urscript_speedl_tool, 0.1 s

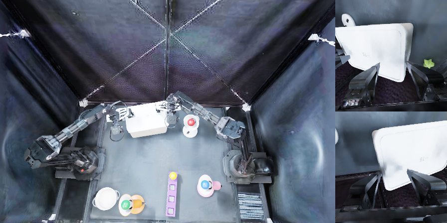R -2 1041 505, -34 94 4, -94 -33 -13, 62. L -204 1040 462, 45 88 16, -88 47 -10, 62. Camera 1230, 2 90 44, 100 -3 0

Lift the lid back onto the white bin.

speedl(in_tool([-0.025, -0.008, 0.015, 0.01, 0.02, 0.03]), a=5) # right
rq_move(0) # right
speedl(in_tool([-0.024, 0.004, 0.003, 0.00, 0.00, 0.00]), a=5) # left
rq_move(5) # left
